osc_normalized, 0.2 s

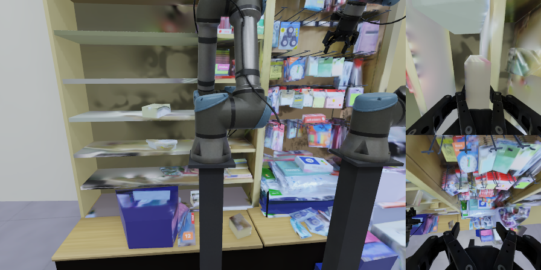R 371 -352 1025, 48 1 -88, 0 -100 0, 88. L 524 220 715, 99 15 1, 1 1 -100, 54. Camera -716 333 887, 97 -2 -25, -2 -100 0

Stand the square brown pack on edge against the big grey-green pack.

[0.000, 0.000, 0.000, 0.000, 0.000, 0.000, -1.00, 0.006, -0.067, -0.004, 0.000, 0.000, 0.000, 0.66]
